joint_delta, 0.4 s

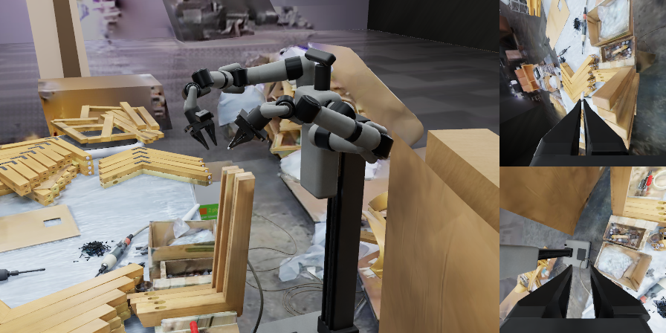R joints -78 11 -50 -78 14 53 -95, 445 103 454, -37 40 -84, 93 16 -34, 28. L joints 31 93 79 -109 26 -20 -76, 450 363 534, 62 -31 -72, -66 30 -69, 3. Camera 887 1776 1006, -31 -89 -34, -94 33 0

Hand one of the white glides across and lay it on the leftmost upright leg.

R500500500500500500500502 L483511477622446492455497
